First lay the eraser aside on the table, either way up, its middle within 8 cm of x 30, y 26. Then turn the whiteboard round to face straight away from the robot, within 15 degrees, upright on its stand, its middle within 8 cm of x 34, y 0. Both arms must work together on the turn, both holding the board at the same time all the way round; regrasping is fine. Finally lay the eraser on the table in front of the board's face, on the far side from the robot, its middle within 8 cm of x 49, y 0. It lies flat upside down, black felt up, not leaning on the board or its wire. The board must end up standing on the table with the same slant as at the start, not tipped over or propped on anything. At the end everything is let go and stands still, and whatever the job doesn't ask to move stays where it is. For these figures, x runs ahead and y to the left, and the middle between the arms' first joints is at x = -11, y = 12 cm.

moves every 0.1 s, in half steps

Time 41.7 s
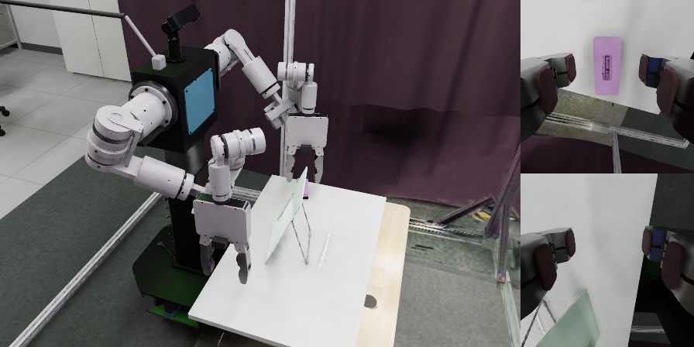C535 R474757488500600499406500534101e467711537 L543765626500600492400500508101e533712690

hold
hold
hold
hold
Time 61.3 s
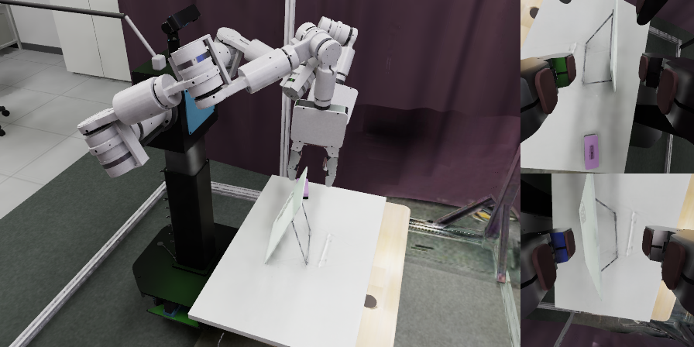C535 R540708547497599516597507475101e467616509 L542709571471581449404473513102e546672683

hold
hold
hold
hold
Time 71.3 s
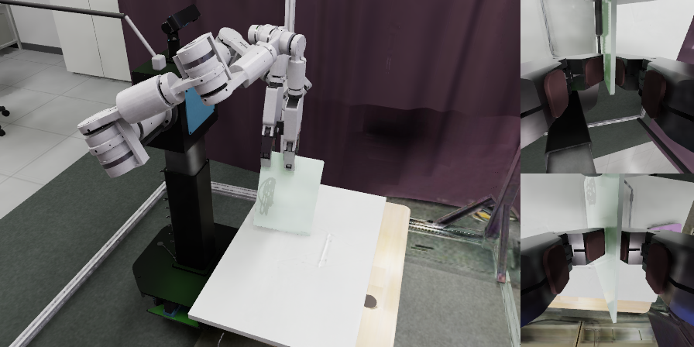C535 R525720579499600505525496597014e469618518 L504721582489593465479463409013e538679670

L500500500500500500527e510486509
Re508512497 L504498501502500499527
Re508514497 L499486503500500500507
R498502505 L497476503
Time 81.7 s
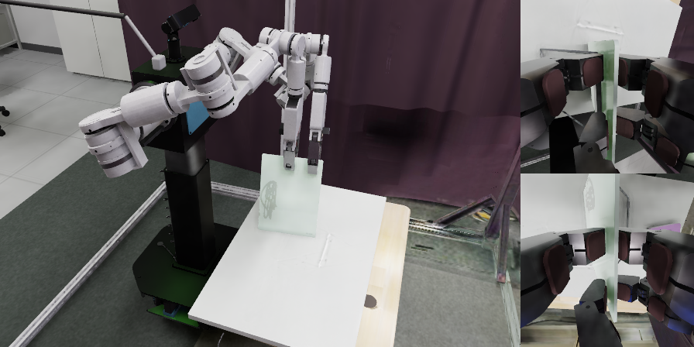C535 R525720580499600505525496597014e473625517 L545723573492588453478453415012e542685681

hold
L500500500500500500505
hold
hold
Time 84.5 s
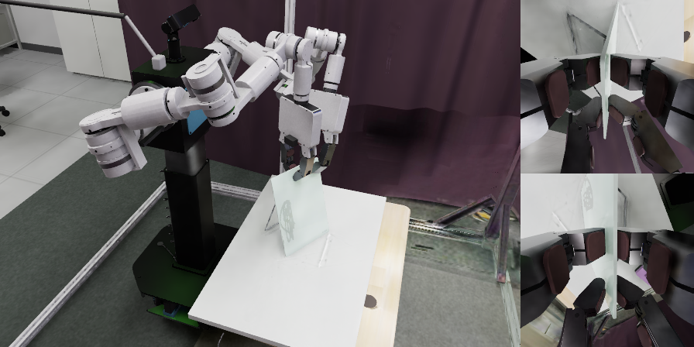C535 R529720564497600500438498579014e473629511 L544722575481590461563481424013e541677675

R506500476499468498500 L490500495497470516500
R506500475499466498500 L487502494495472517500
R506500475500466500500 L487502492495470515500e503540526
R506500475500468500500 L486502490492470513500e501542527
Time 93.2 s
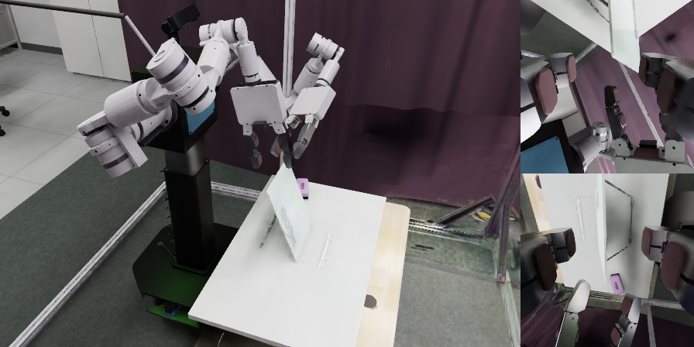C535 R510704562522597491410523537101e460612496 L521711589453556432556459428101e531714690

L513524519472512493500e463552515
L513526519472512493500e460548514
L516528520469510492500e459548515
L516530522469506490500e455548516
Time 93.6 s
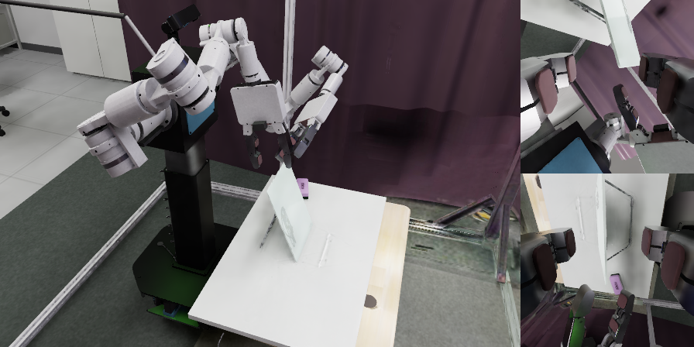C535 R510704562522597491410523537101e460612496 L524716593450541424545438436101e522726694

L517532524471504489500e455546516
L516532526473502489500e457540516
L514532527474500488500e459536515
L511532526476500487500e459532515
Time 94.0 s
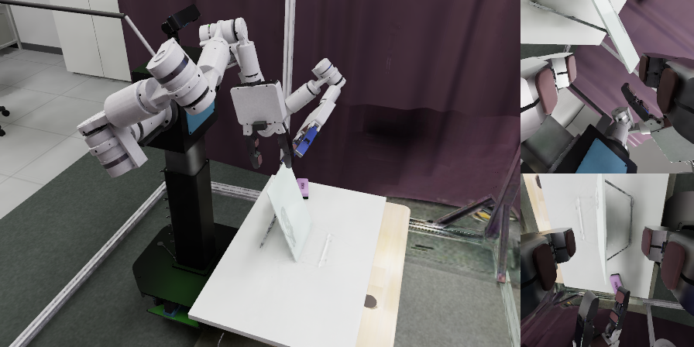C535 R510704562522597491410523537101e460612496 L528723599452530417537422450101e513734697

L511532526479500488500e462528514
L511532524481498488500e464526513
L508530523483496489500e464524511
L506526521486496490500e467520510
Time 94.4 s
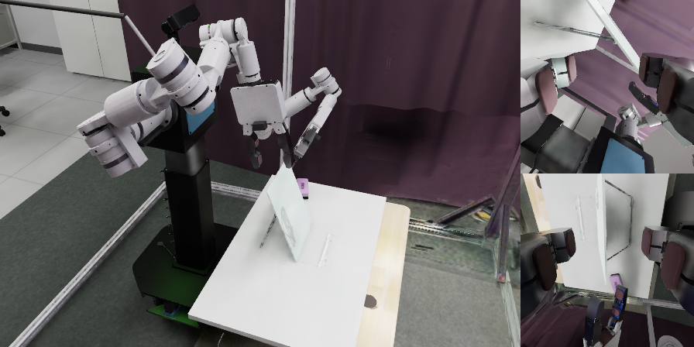C535 R510704562522597491410523537101e460612496 L530729604456522413530412462101e505739700

L505522519487498492500e474516509
L504518516489498493500e479512507
L504514511494498494500e484508504
L502508506e492504503
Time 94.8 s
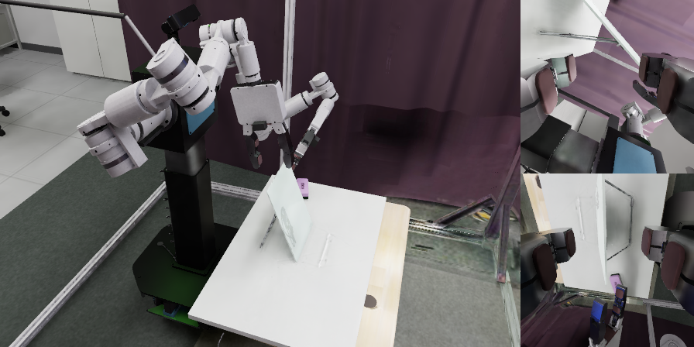C535 R510704562522597491410523537101e460612496 L531732606458519411526409468101e502741701

L501504502e494502502
hold
hold
hold
hold
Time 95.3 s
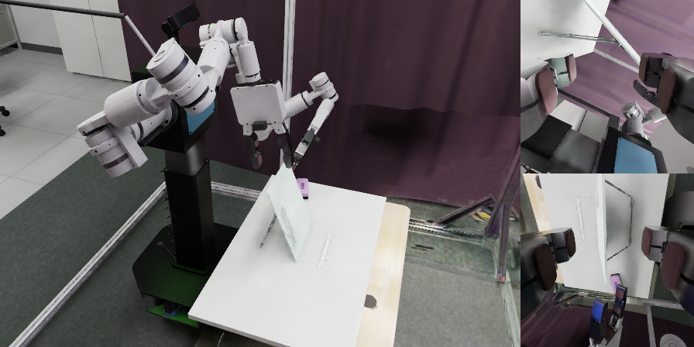C535 R510704562522597491410523537101e460612496 L531732607458519411526409468101e501741701

hold
Le496502499
L501502502497500497500e494504502
L501504502495500493500e492504503
L503506503494500489500e491506505
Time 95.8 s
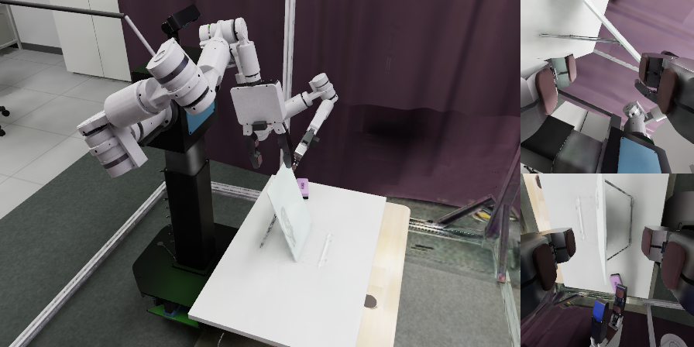C535 R510704562522597491410523537101e460612496 L530733607458518411524408470101e501742701

L504508505490500484500e490506508
L504510505489500483500e488508509
L506510504489500481500e486508509
L506512506488500479500e484508510
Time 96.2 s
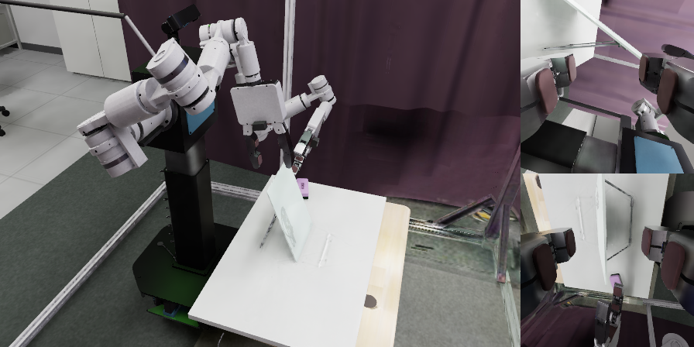C535 R510704562522597491410523537101e460612496 L532734608460517410511403477101e499743703

L507514508487500475500e483510512
L507516508486498473500e481510513
L507518508485498471500e479512514
L508520510484498467500e480510516
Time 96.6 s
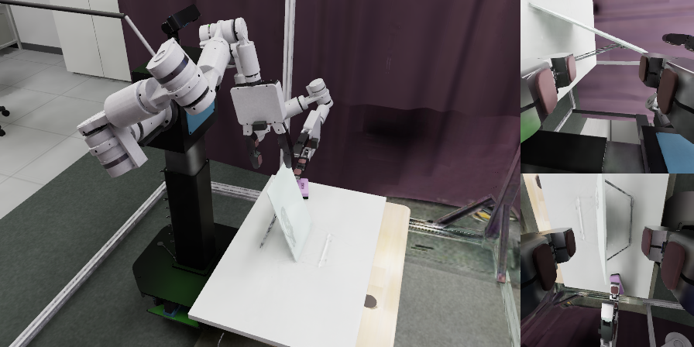C535 R510704562522597491410523537101e460612496 L534738610465514407487401489101e495745706

L509520512483498466500e480510516
L509520514485498465500e481510518
L511522513485498465500e481508518
L509524514485498463500e479508518
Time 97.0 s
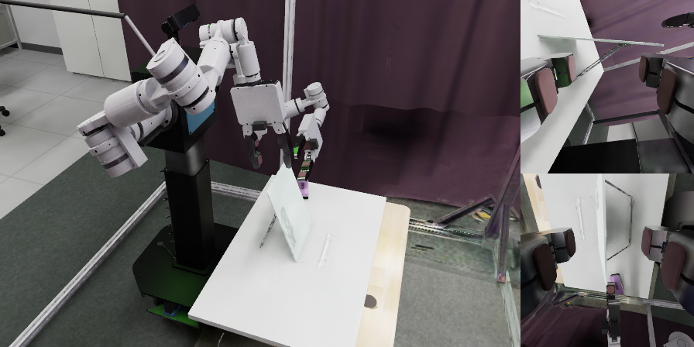C535 R510704562522597491410523537101e460612496 L536742612470512405460408501101e490748710

L510524516486496462500e476510517
L510524516488496462500e476508517
L510526516488496460500e477508519
L511526517488496460500e477508519
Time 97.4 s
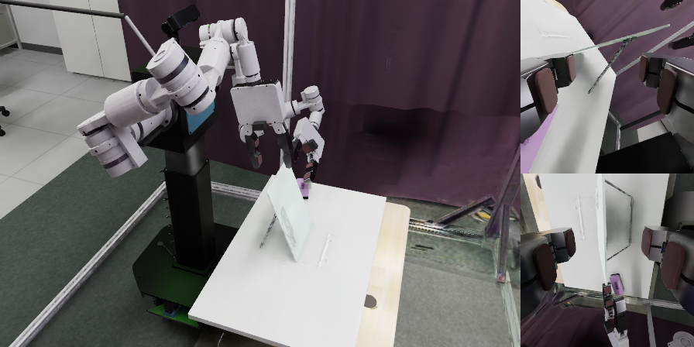C535 R510704562522597491410523537101e460612496 L538748615476511403434425508101e485749713

L509526520490496461500e479506518
L509526520490496461500e477506519
L509526518492496460500e477506519
L509526518493496462500e478506516
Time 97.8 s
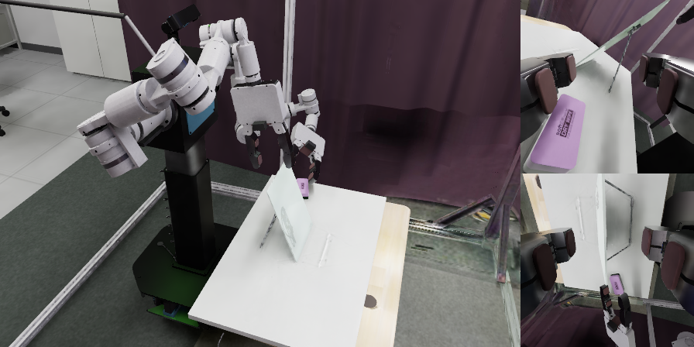C535 R510704562522597491410523537101e460612496 L540753619482510402414449510101e480751717

L509526520493496464500e478504516
L509524520494496466500e478504516
L507522519497496467500e479504514
L506522517497496469500e479504514
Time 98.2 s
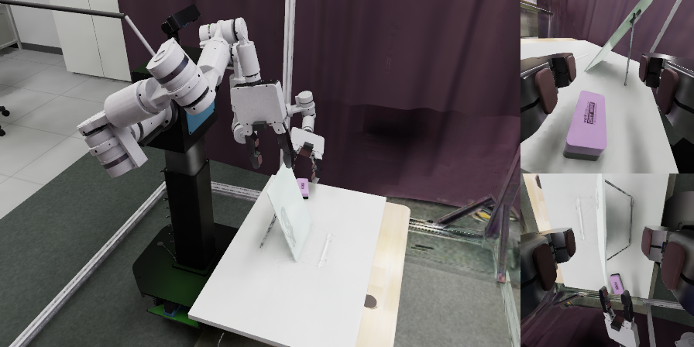C535 R510704562522597491410523537101e460612496 L542757623487510401405471509101e477751720

L505522515495496470500e481502513
L505520515497498474500e483502512
L504516516500498477500e487502511
L505514513499498479500e486502507
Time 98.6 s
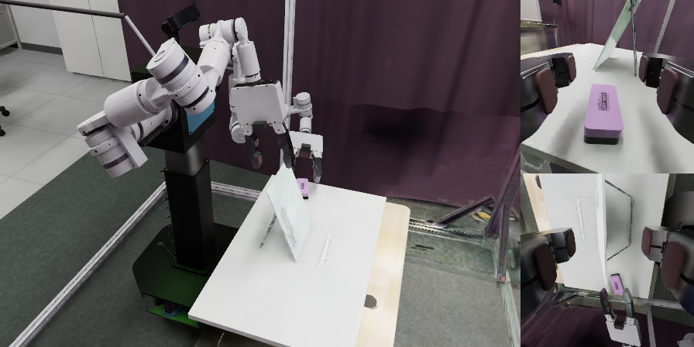C535 R510704562522597491410523537101e460612496 L543761626491510401401491508101e474752723

L504512511498498482500e488502507
L503510509499498485500e488502507
L500508506500498489500e491500505
L499504504e494500502
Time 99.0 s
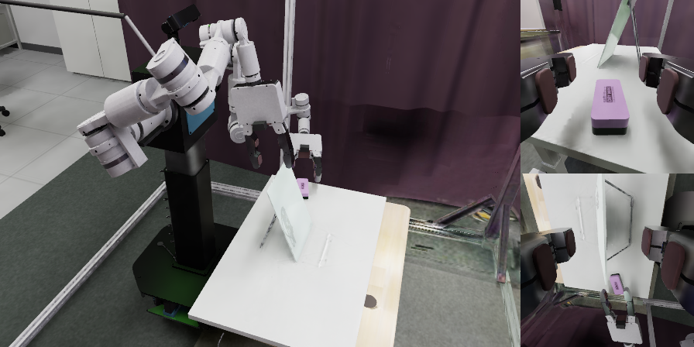C535 R510704562522597491410523537101e460612496 L544764628494511401400502506101e472752724

Le498500501
hold
hold
hold
hold
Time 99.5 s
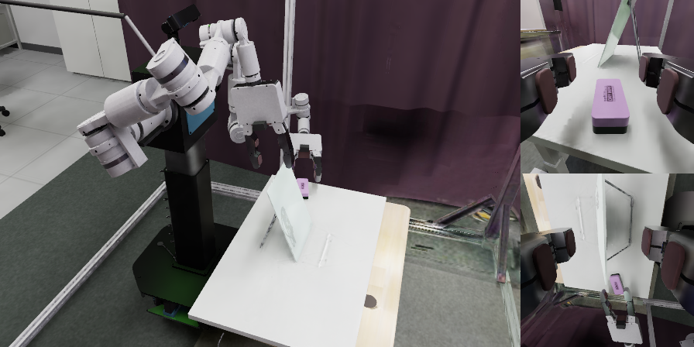C535 R510704562522597491410523537101e460612496 L544764628494511401400503506101e471752724

L499512498500500500486
L499524496500500500486
L499526496
L499518496
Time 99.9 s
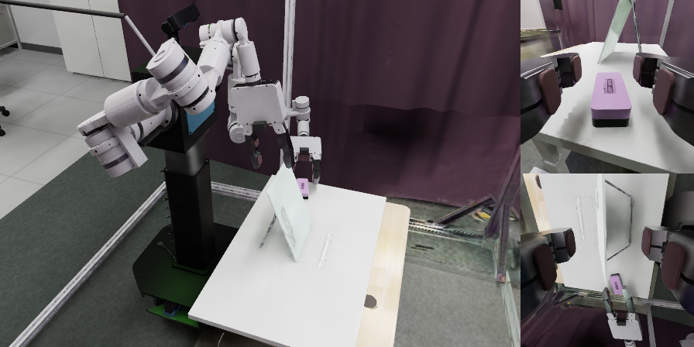C535 R510704562522597491410523537101e460612496 L544768628494510401400503506086e471752724

L499518496
L499524496
L499526496
L499518496
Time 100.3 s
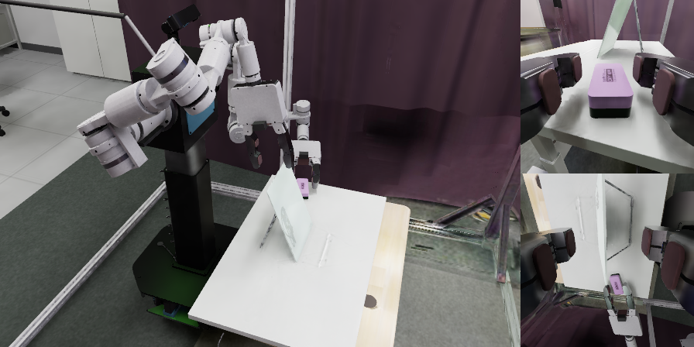C535 R510704562522597491410523537101e460612496 L544772627494510401400503506085e471752724

L499518498
L500524500
L500526500
L500518500
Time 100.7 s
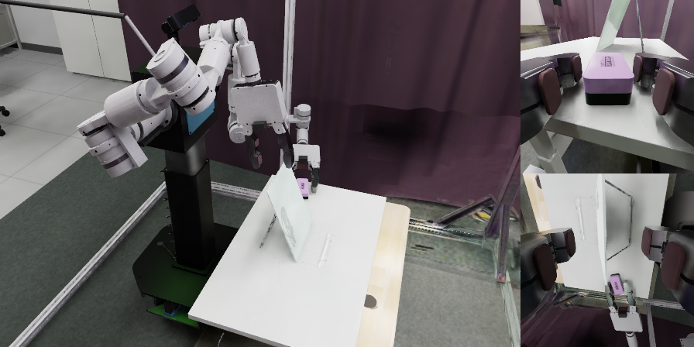C535 R510704562522597491410523537101e460612496 L543777627494510401400503506085e471752724

L500506500500500500461
L500500500500502500461
hold
L500500500500500500507
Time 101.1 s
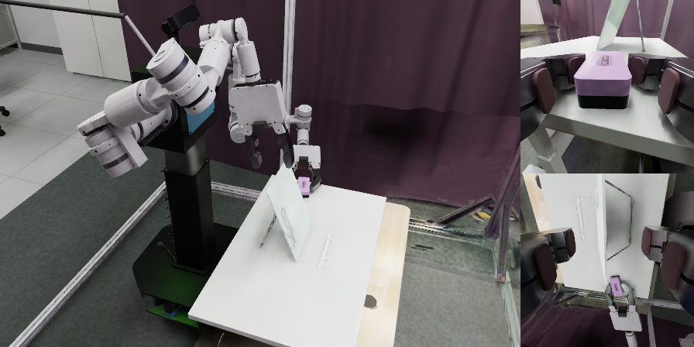C535 R510704562522597491410523537101e460612496 L544778627494511401400503506046e472752724

hold
hold
L500500500500500500505
hold
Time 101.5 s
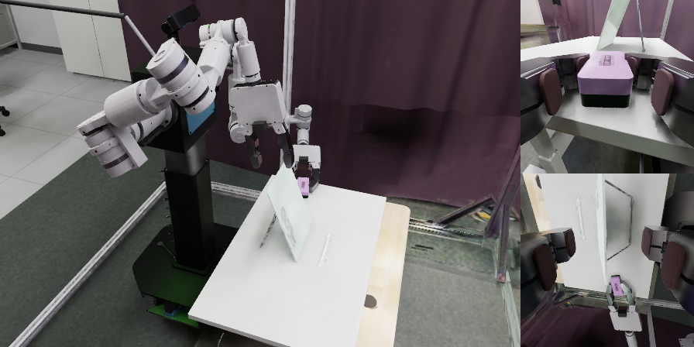C535 R510704562522597491410523537101e460612496 L544778627494511401400503506045e472752724

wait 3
L500472500
L500448500
L500442500
L500440500
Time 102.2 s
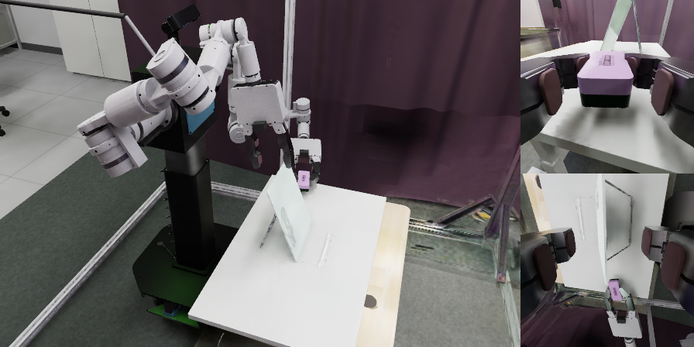C535 R510704562522597491410523537101e460612496 L544768627494511401400503506045e471752723

L500440500e501500485
L500442500e504500482
L502466499
L502492499
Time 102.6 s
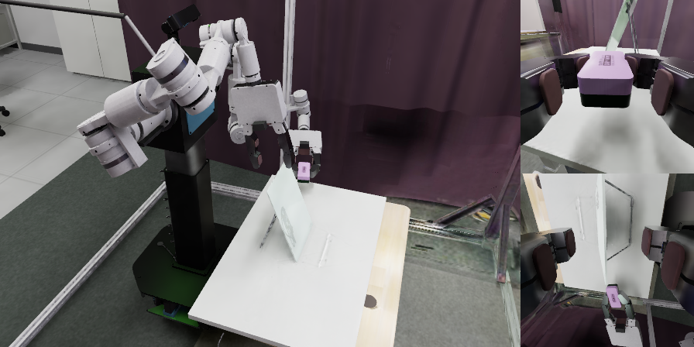C535 R510704562522597491410523537101e460612496 L543759627494511401400503507045e472752721

hold
hold
L500500500503496544500
L500500500505490590500
L500500500506488598500
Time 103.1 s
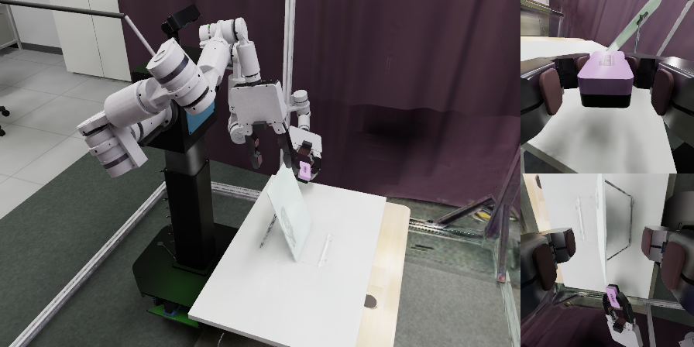C535 R510704562522597491410523537101e460612496 L544758627494510401409459501045e472752721

L500500500506490598500
L500500500506490598500
L500500500506490598500
L500500500506490598500e502500482
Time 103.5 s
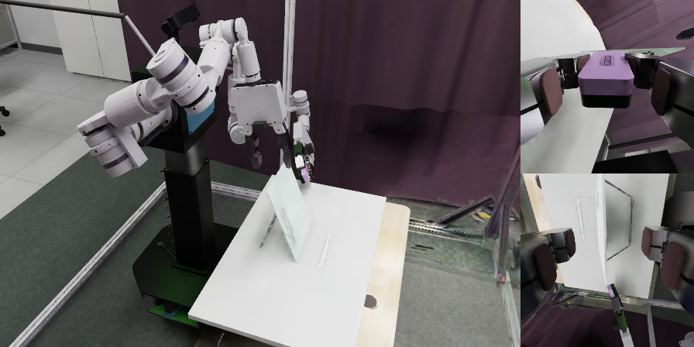C535 R510704562522597491410523537101e460612496 L543758627494510401464407493045e471752720

L500500500506490598500e501500480
L504498499506488598500
L502500499506490598500
L500498500506490598500
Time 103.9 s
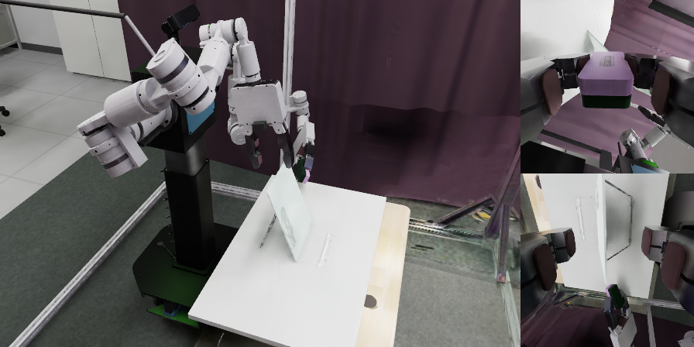C535 R510704562522597491410523537101e460612496 L543758626494510401541410488045e471752718

L500498500506490600500
L500500500504494552500
L502500499500498506500
hold
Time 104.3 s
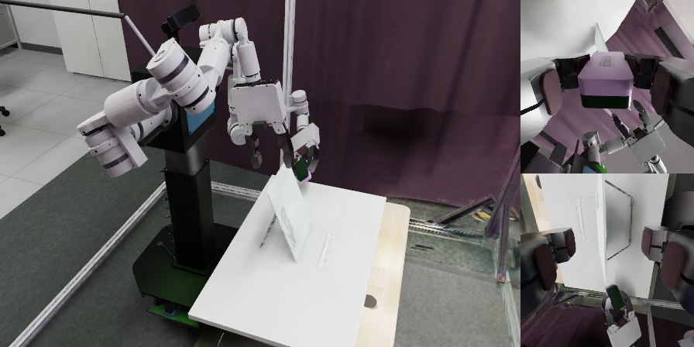C535 R510704562522597491410523537101e460612496 L544758626494510401569428489045e471752717

hold
hold
L509500488499500504500e509498495
L531500455498498518500e525496480
L555502412495498534500e545492460
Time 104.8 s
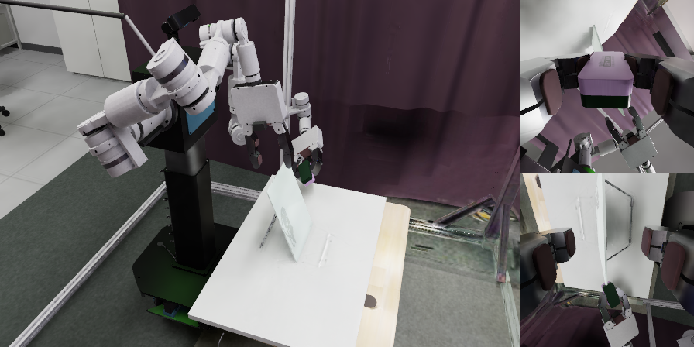C535 R510704562522597491410523537101e460612496 L547759623494509401573433490045e473752715

L568502369497500544500e566484442
L569502333501502549500e577476430
L557504309505504549500e582466421
L537508302511506547500e583456417
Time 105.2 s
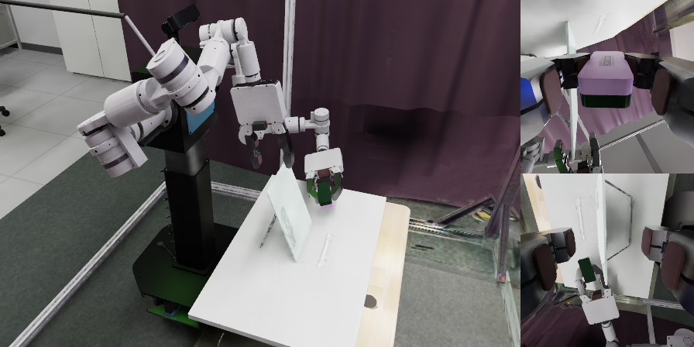C535 R510704562522597491410523537101e460612496 L562762584491508401594469489045e490746699

L519510306515508541500e580448420
L505512326520508533500e572444427
L495514355521506524500e556446437
L492508396516504515500e538458452
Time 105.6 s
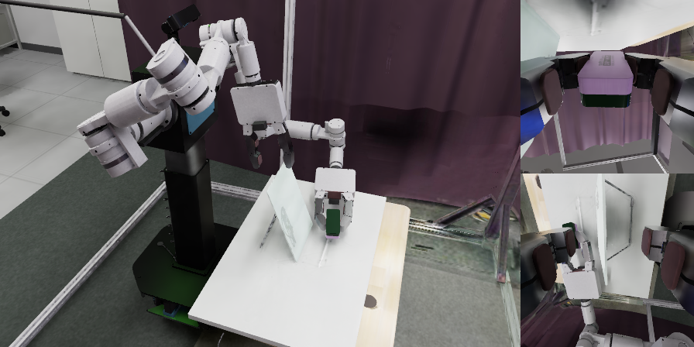C535 R510704562522597491410523537101e460612496 L563765549483520403598494482045e504735685

L495504440511502507500e522474473
L498500477e507492491
hold
hold
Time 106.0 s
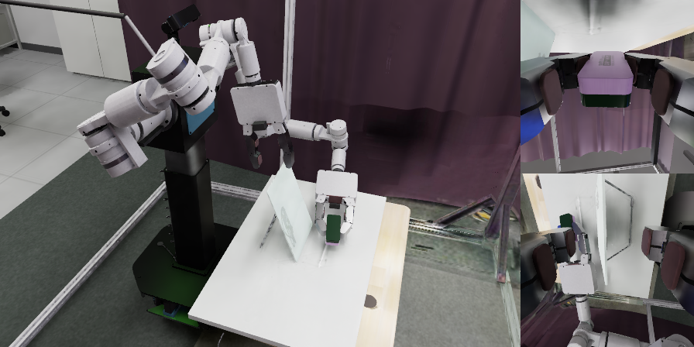C535 R510704562522597491410523537101e460612496 L563765544482522404598497481045e507732682

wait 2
L500512500
L500524500
L498524501e514506527
L498524501e516506533
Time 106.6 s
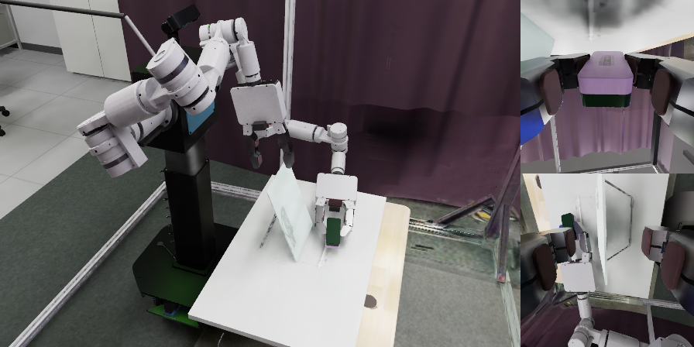C535 R510704562522597491410523537101e460612496 L563769543483522404598496481045e508733684

L499528503
L501526502
L501524502
L500526500e518498519
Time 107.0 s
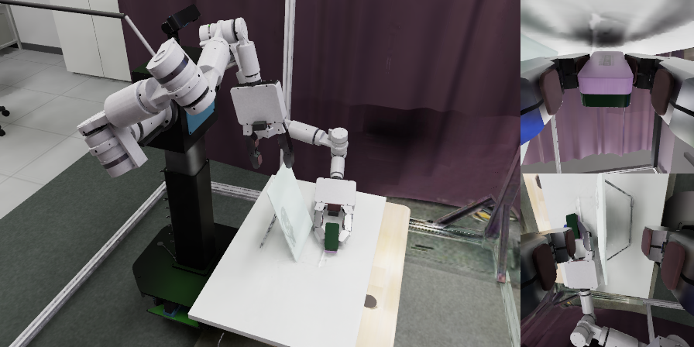C535 R510704562522597491410523537101e460612496 L562775544482523404598497481045e510732686

L500522500e519498523
L499516503
L500506500
L500500500500500500540
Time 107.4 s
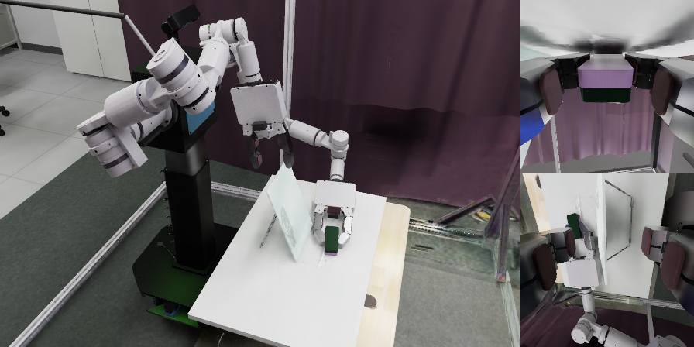C535 R510704562522597491410523537101e460612496 L563778544482523404598497481059e512732689

L500498500500500500540
L502474510500500500530e505510530
L502448516500500500519e502516542
L501446521499500498505
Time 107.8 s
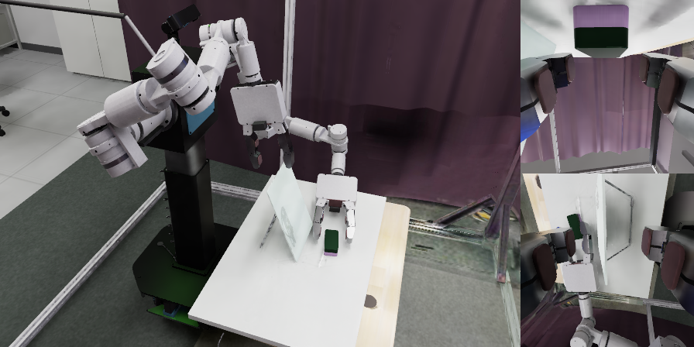C535 R510704562522597491410523537101e460612496 L564769546483522404598497482102e513734694

L504440522
L503440520
L503442520
L505440519e515498529
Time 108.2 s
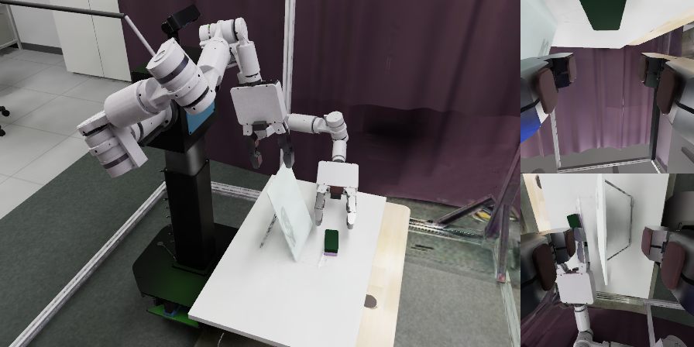C535 R510704562522597491410523537101e460612496 L564757550483522404598497482101e512736698

L505438519e517496530
L500470513
L501494502
hold
